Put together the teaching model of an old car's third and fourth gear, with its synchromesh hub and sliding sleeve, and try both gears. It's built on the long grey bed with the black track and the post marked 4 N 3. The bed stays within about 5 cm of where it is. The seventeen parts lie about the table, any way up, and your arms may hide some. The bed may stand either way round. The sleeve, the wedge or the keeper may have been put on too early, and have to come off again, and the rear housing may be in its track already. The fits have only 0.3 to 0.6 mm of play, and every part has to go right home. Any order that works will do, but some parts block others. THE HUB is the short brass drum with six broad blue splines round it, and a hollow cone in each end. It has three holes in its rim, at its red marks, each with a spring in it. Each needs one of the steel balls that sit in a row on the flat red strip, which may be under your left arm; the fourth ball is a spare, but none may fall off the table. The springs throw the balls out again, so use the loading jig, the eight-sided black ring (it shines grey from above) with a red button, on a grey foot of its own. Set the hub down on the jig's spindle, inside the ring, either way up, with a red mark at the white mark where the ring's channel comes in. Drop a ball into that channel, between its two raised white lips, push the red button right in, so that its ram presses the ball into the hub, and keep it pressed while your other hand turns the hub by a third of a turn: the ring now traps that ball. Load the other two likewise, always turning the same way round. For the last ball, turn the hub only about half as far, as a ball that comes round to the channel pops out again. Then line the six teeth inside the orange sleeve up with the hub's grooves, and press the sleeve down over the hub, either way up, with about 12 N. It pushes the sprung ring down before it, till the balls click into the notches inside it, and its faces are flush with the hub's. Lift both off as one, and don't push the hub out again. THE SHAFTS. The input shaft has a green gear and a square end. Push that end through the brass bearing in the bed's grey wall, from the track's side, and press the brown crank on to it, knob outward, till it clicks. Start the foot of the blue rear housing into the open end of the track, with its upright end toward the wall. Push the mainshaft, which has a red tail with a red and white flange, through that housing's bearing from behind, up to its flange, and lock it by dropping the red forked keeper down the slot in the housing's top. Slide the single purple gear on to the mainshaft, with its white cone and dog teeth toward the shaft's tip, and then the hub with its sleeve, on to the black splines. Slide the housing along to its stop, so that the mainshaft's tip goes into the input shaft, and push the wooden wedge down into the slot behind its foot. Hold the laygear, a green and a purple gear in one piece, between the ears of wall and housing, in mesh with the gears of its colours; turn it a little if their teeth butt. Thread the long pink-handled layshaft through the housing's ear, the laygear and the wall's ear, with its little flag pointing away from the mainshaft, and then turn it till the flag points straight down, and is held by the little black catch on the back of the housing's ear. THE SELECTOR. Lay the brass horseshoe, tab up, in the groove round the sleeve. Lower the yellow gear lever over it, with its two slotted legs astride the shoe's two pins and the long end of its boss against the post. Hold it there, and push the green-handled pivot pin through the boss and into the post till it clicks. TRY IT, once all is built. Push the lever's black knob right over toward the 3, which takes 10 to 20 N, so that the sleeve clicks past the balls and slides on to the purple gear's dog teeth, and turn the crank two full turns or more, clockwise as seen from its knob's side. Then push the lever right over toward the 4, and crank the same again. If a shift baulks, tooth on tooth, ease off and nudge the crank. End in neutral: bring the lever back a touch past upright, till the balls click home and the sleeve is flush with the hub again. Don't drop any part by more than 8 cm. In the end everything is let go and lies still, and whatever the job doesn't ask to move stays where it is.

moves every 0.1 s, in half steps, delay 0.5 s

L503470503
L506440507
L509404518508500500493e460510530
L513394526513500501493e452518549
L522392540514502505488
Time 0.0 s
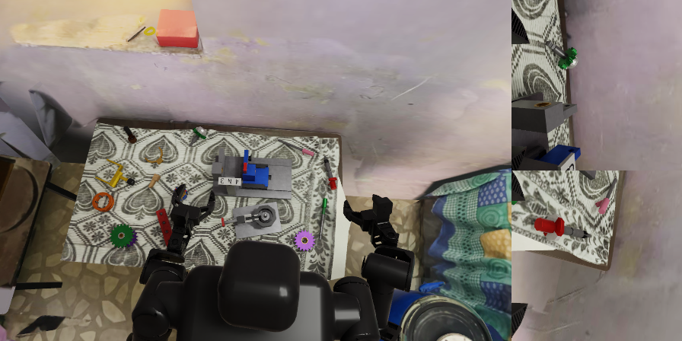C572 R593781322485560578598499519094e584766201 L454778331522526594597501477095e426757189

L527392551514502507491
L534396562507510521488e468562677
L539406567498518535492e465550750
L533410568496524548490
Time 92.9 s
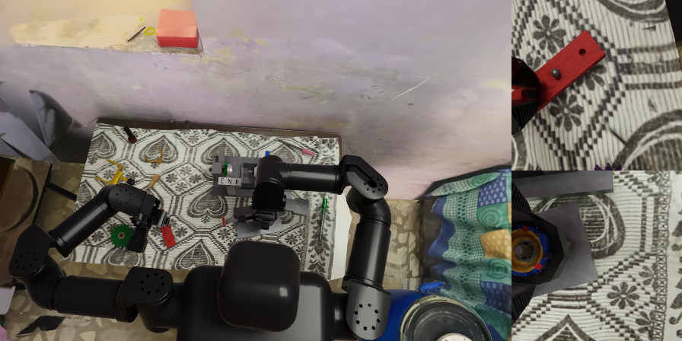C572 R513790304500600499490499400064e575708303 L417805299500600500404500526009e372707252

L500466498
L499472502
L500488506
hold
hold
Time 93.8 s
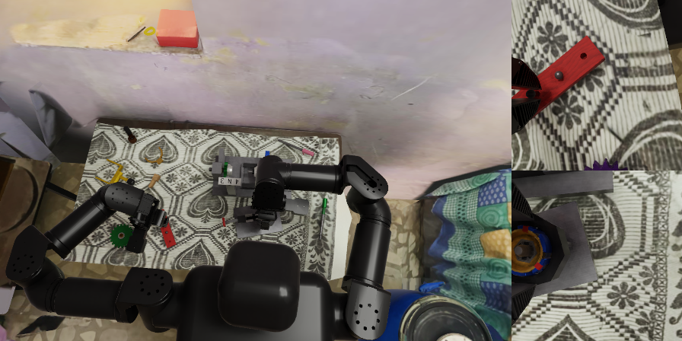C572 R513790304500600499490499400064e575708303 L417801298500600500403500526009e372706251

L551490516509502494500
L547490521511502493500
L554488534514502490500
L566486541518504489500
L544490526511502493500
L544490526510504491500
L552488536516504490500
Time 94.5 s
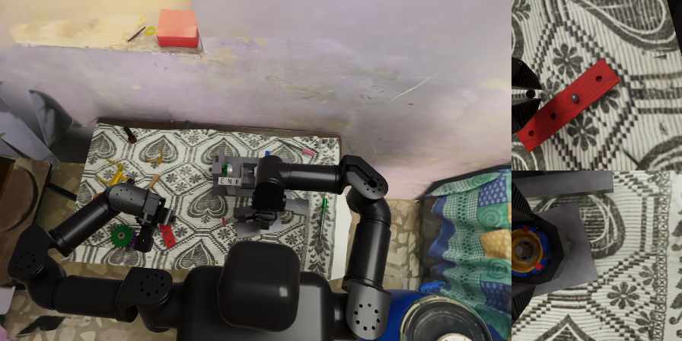C572 R513790304500600499490499400064e575708303 L425799301503600504404502526009e372707253

L566484541519504487500
L543490524512502491500
L546490518508504492500
L559488520510506489500
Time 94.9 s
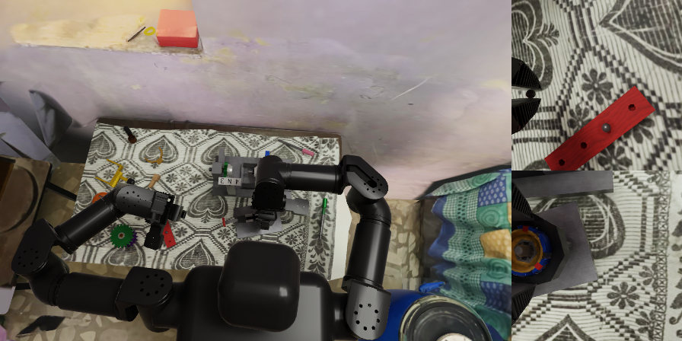C572 R513790304500600499490499400064e575708303 L436797308510598514404506529009e373709256

L574484523513508485500
L547490513508504490500
L547492499500504492500
L562488491497506488500
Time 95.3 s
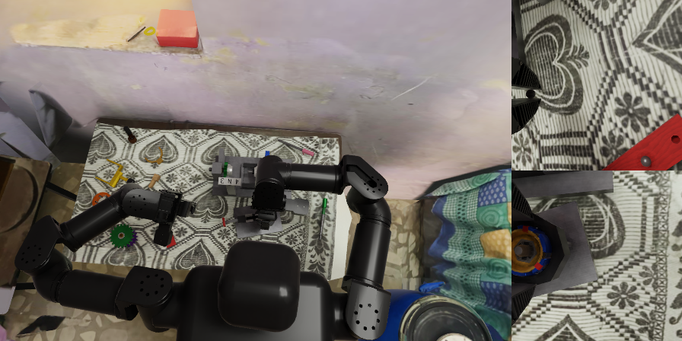C572 R513790304500600499490499400064e575708303 L446794315517596524405509531009e374710258

L576484489498506484500
L548488494500504490500e509522512
L543490481494504491500e509524512
L554490468489504490500
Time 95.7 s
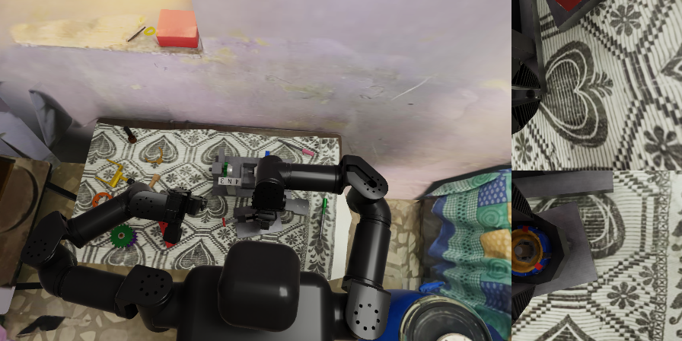C572 R513790304500600499490499400064e575708303 L457792317525593528408515535009e376713262

L565490463489504488500
L544492477492504492500
L543494473490504492500
L551492467487502491500
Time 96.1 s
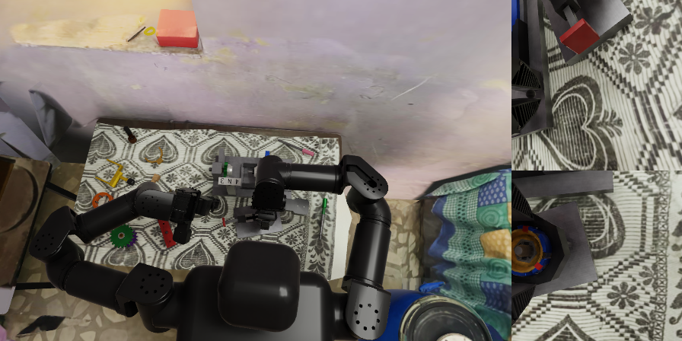C572 R513790304500600499490499400064e575708303 L468789315534591525410523538009e378716266

L555490466487502491500
L552490471490502492500
L553490474492502492500
L553492481494502491500
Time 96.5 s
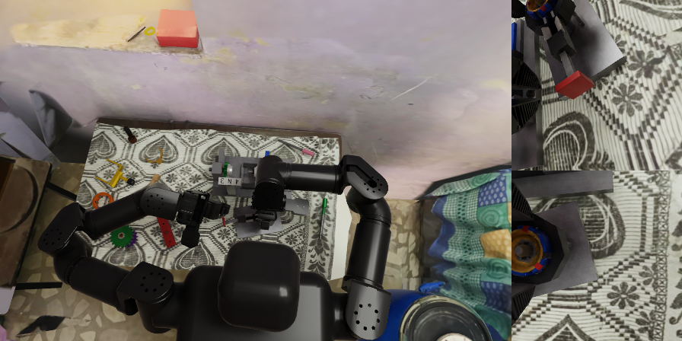C572 R513790304500600499490499400064e575708303 L479787309540590517413531538009e381720269

L552496485494502493500
L541508490
L528522495
L512518499500500498510
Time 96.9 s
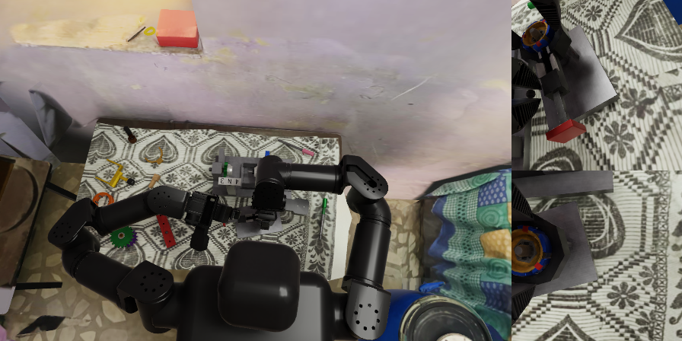C572 R513790304500600499490499400064e575708303 L490784304546588511416539537009e384724274

L503508497498500499510e503514495
L500504500498500500508e503510495
hold
hold
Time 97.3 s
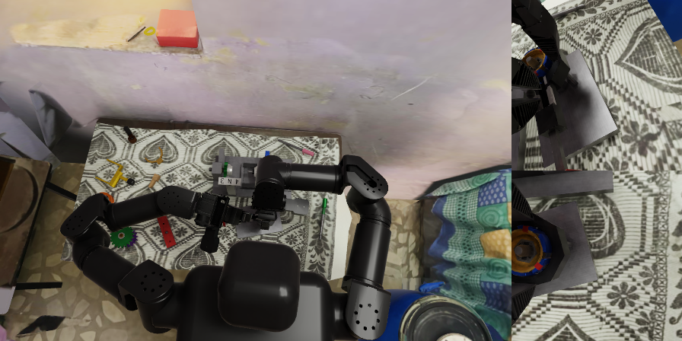C572 R513790304500600499490499400064e575708303 L497784302549587509418543537009e388727277

hold
hold
L485506475
L471508451
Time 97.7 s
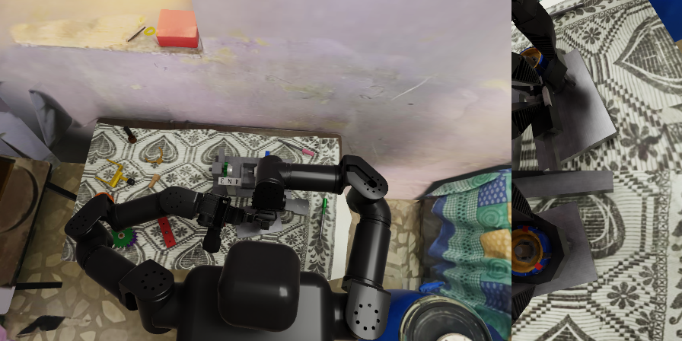C572 R513790304500600499490499400064e575708303 L498786302549587508418543537018e388729276

L465510441500500500494
L466510438500500500494
L464510437500500500492
L463510433498500500495
L465510441
L455512476
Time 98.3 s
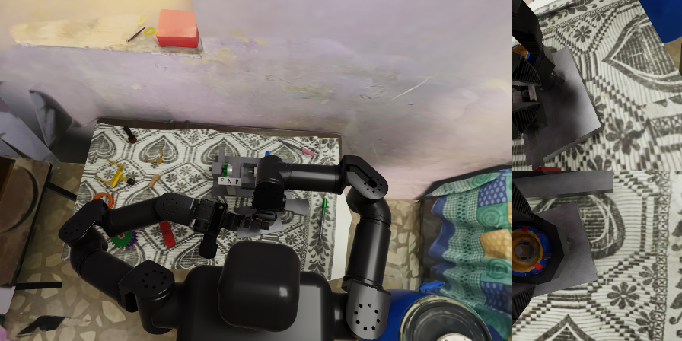C572 R513790304500600499490499400064e575708303 L494787295549587508418543537017e384727271

L443516510
L445516536502498501492
L457512544502498501492
L469508541
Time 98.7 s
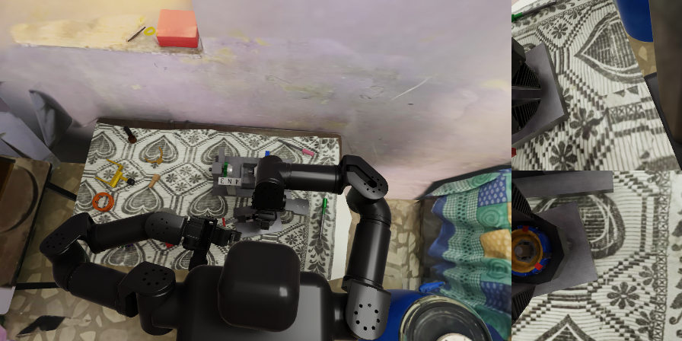C572 R513790304500600499490499400064e575708303 L487789285549587508417543537009e378722262

L477504531
L483502525
L485502522
L487502522
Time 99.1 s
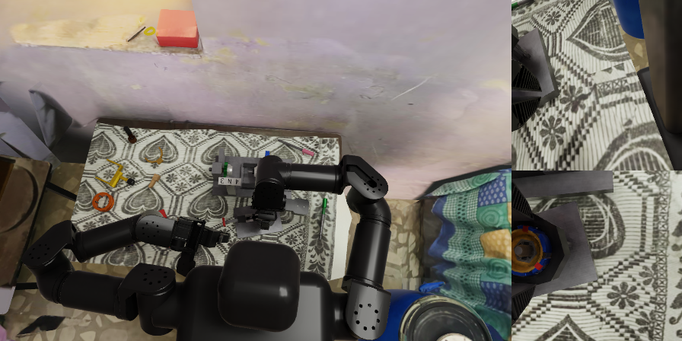C572 R513790304500600499490499400064e575708303 L477792287549587507418544537000e374714255

L488502517
L488502519
L488502519
L490502517
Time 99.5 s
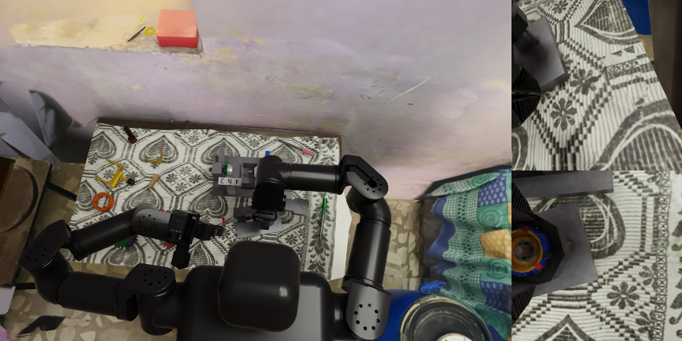C572 R513790304500600499490499400064e575708303 L473793291549587508418543537000e374713255

L491500515
L494498510
L500498506
hold
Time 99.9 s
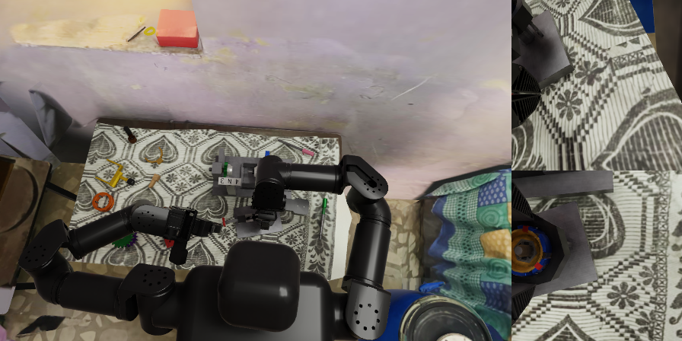C572 R513790304500600499490499400064e575708303 L471794294549587508418543536000e374713255

hold
hold
hold
hold
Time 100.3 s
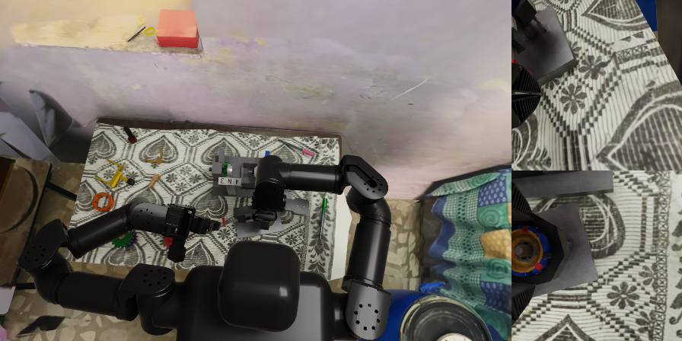C572 R513790304500600499490499400064e575708303 L470794295549587508417543536000e374713255

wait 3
R500500500500508500500 L519500503
R500500500500518500500 L541500506
R503500503502522500500 L554498509
R505500505501522498500e504450501 L554498509
R505500503500512498476e500454502 L543500508
R505500505501502498476 L532500504
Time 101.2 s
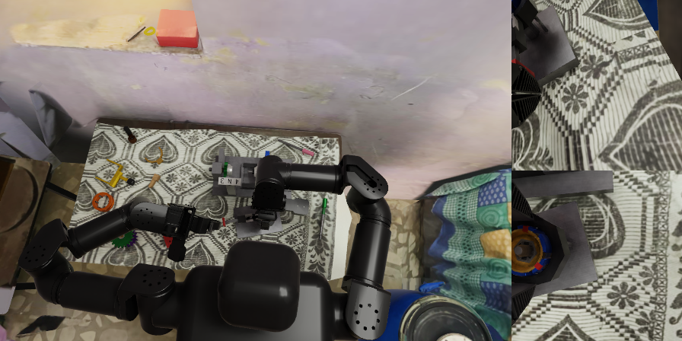C572 R512790304500600499488499401064e575707303 L471794296548587508417542537000e375714257

R502502500500500500481 L515500502
R500502498500500500489 L506500500
R500500498500530500489
R500500498500558500489
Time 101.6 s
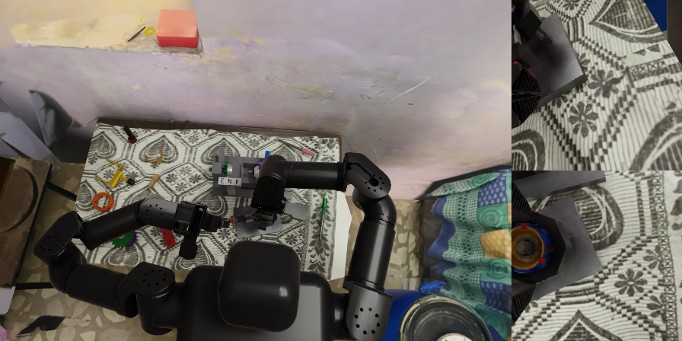C572 R512790304500600499475499403060e576701304 L481794298549587508417543537000e378720263

R500502498498574500490
R500502498498576500490
R501502498500576500490
R501502496500572502490
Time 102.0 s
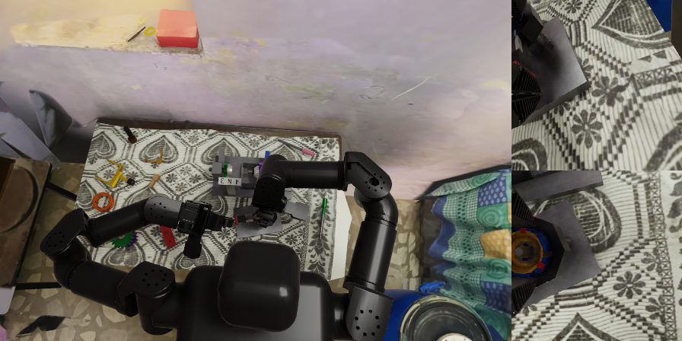C572 R513790305500600501467501405052e577698303 L482794298548587509417542537000e379722265

R499502496500568502490
R499502496498566500490e541536484
R499502494498536500514e524530490 L476498496
R497502495499510502513 L450498490
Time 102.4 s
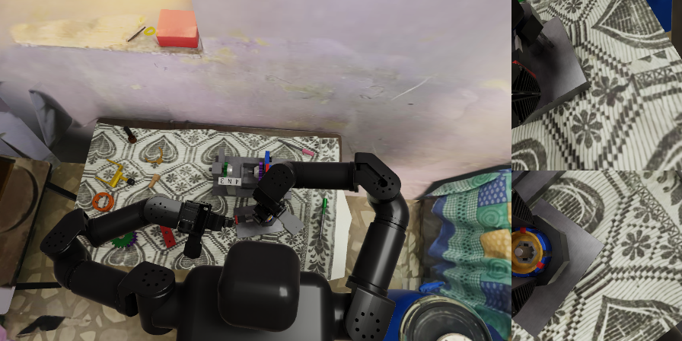C572 R513790305500600500423500437052e584697301 L482794298548587508417542537000e379722265

R497476497500500500511 L429502489
R500448500 L429504487
R499460504 L454502491
R499486504 L482502494
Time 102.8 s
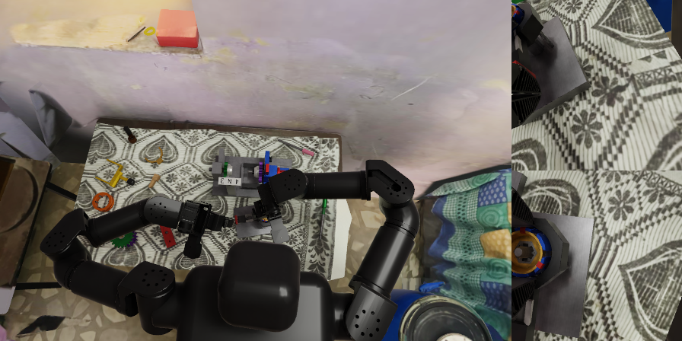C572 R513790305500600500404500473053e591700298 L482794298550586508418544536000e378720263

L497502495
L495502497
L495502497
L495502497
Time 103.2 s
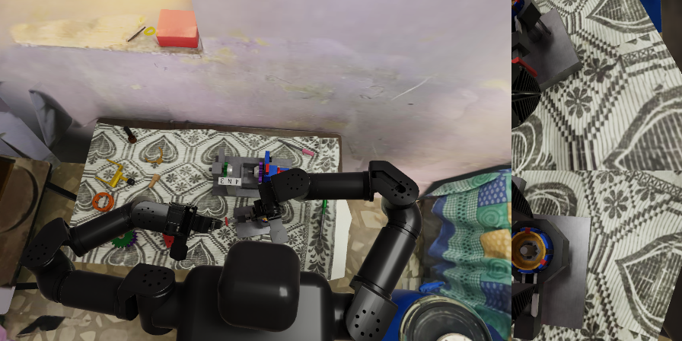C572 R513784304500600500404500474064e593699298 L470794297549587509417543536000e374713256

L496502499
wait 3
R512482516500522502485 L484496502483482498515
R524462529500544502485 L470490505468462498515
R531462542500558502479 L453490520466450496524
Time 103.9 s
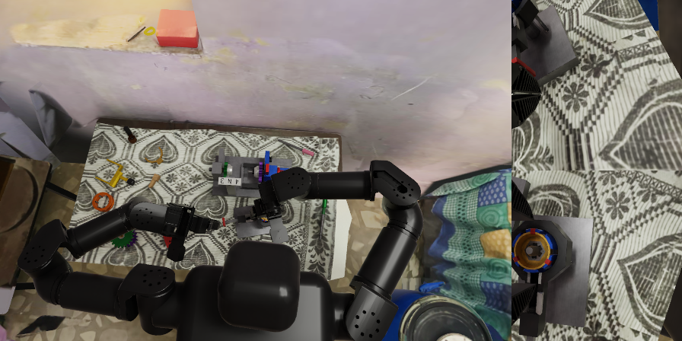C572 R513784304500600500404500473064e594698297 L470794296549587508418543537000e374712255

R531474544500560500486 L448492521466450494516
R534484545500562500484 L438494526468448494519
R534488545502562500489e528518481 L435492528469448493513
R536494545500562500486e525524484 L432490531471446491516
R533500541499562502490 L428490534475446490511
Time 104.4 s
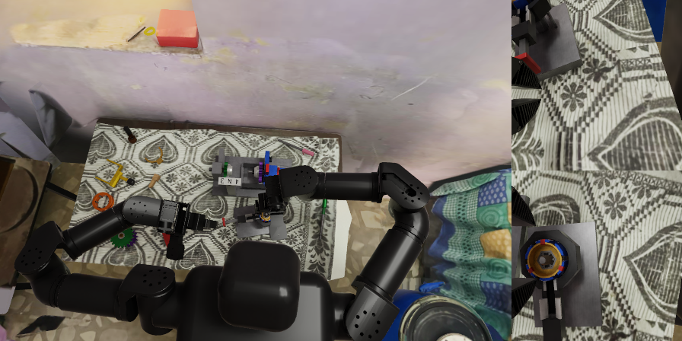C572 R517779309499600500400499499049e598698295 L465792297550586504414550510016e373709252

R535502543500562502486 L423490538477446489514
R535506543500562500490 L421490538476444487510
R533512543500562500486 L415490538478444487514
R534516547500562500490 L410492537480444486510
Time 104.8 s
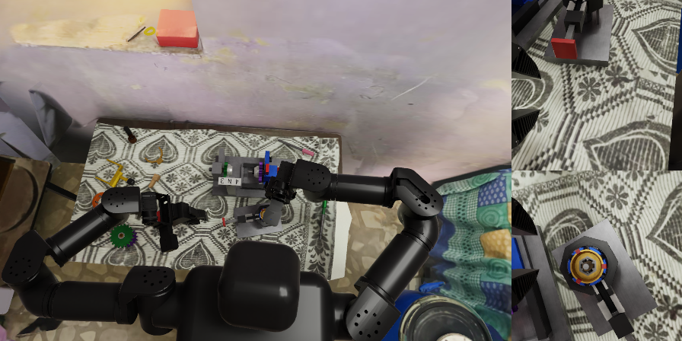C572 R524777319500600501410500543032e604699291 L453789302555584503422553467035e371702246

R534524545500562502490 L406494536482444484514
R534528545500564502494e489540505 L403496534484442483509e503466489
R533542543498564500491e482550509 L398498529485444481513e504468493
R531552542498562500495 L397500524485446481509
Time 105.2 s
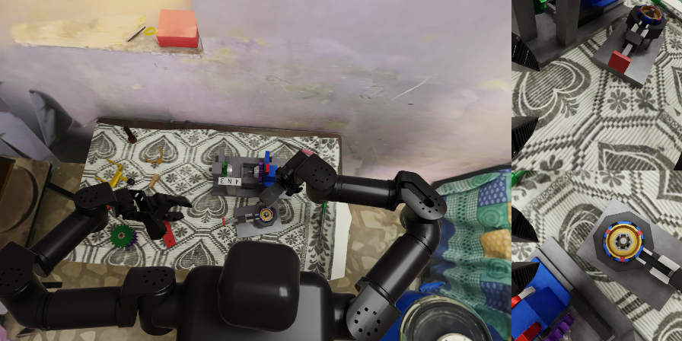C572 R531778328500600501438499579017e606702290 L438785310560579512447551432050e371696240

R527568534498548500500 L391504519487444481513
R521576526500534500500 L390506515486444479510
R513550511498518500500 L386512508488444478514
R504518501498506500500 L385516502488446478510
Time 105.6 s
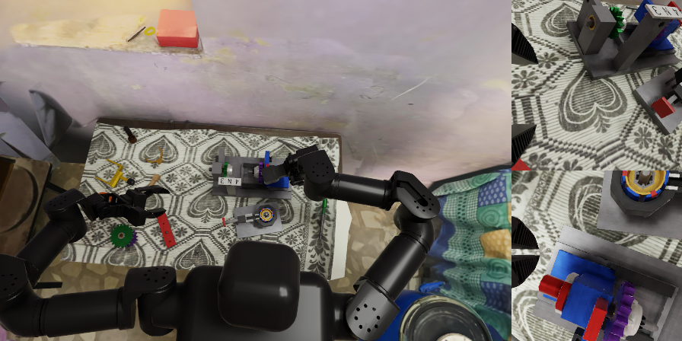C572 R538783337500600501479499598001e603709291 L420783317563573528485547413064e371690236

L387522491490446476514
L387524487492446475510
L391536477492446475509
L396540472491448473505
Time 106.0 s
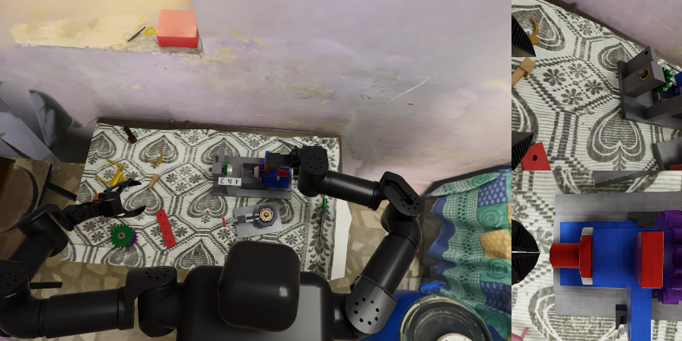C572 R543796342500600501505499600000e600717292 L399782322559565547528538412078e371688235

L404550460491448471500
L406556455493448473500
L428566450494454475500
L444570448496458474500
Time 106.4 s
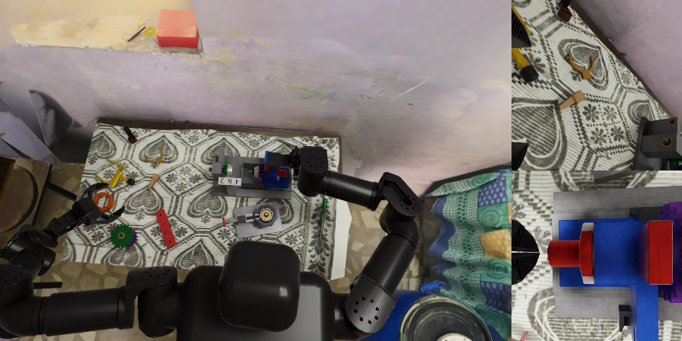C572 R543796343500600501505499600000e600718291 L376785321548557566566525429092e371692235

L473546466496478484500
L496522483495496497500
hold
hold
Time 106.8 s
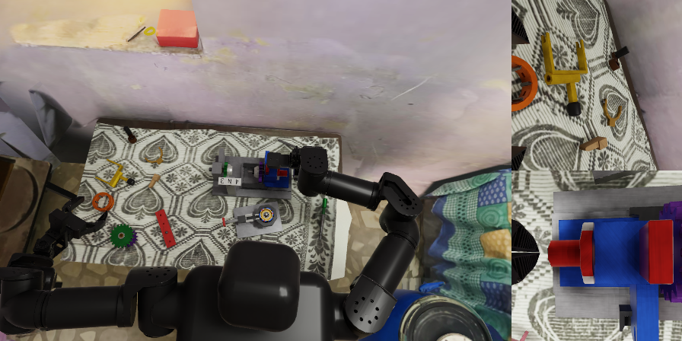C572 R543796343500600501505499600000e600718291 L357795314533551580591507458095e371699236

hold
hold
L505512519500490500500
L511522534500484500500
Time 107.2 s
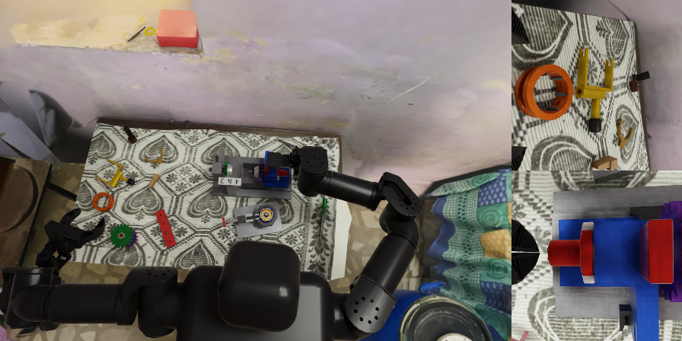C572 R543796343500600501505499600000e600718291 L354800310528551581594500467095e370704237

L520522538501488498500
L514510521501494498500
L511508518
L507512519500496500500
L507512521
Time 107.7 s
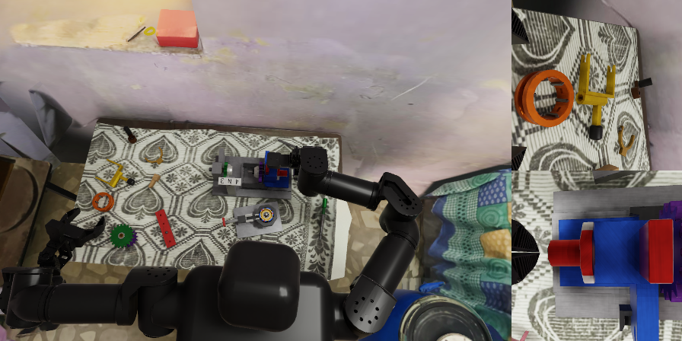C572 R543796343500600501505499600000e600718291 L354803313523551583596501473095e370704237

L506508517
L506508515
L502504510
L502504510
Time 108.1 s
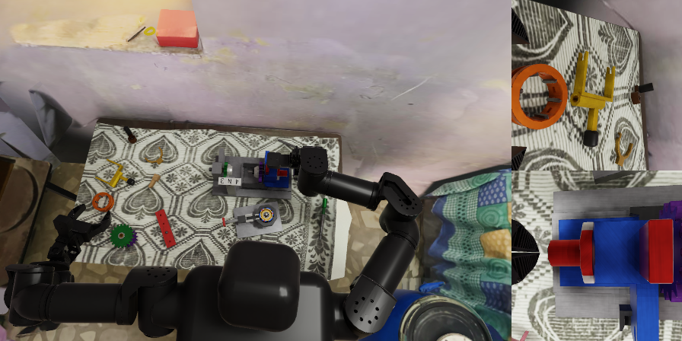C572 R543796343500600501505499600000e600718291 L356805317520551584597500477095e371706238

L503506512
L504508516
L502504510500498500460
L501500504500498500460
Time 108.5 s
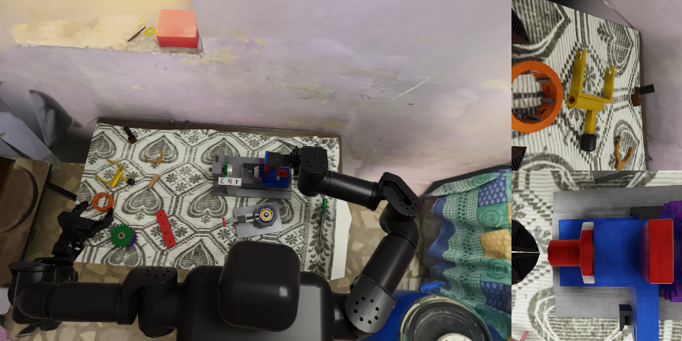C572 R543796343500600501505499600000e600718291 L357807320520551584597500477095e371707239

L502500501500500500460
L500500502500500500460
L500500502500500500460
L500500500500500500460
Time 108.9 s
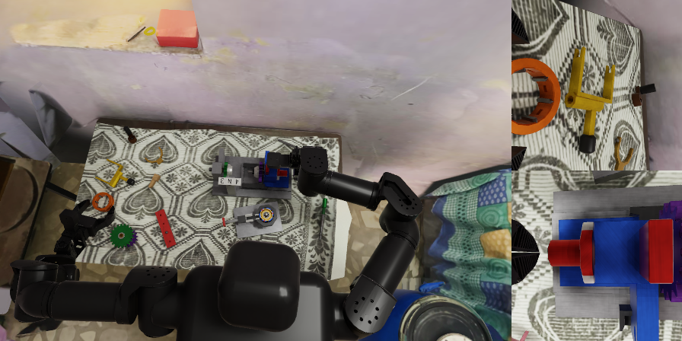C572 R543796343500600501505499600000e600718291 L357808322519551584598500478091e371708240

L500500500500500500460
hold
hold
hold
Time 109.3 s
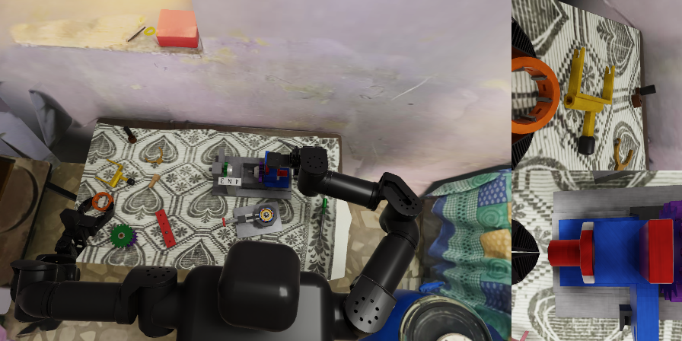C572 R543796343500600501505499600000e600718291 L357808322519551584598500478072e371708240

hold
L502478500
L504458501
L527432502500504502490
L555420499499510502490
L580420497496518501490
L594428495496522501490
L590448496497522503490
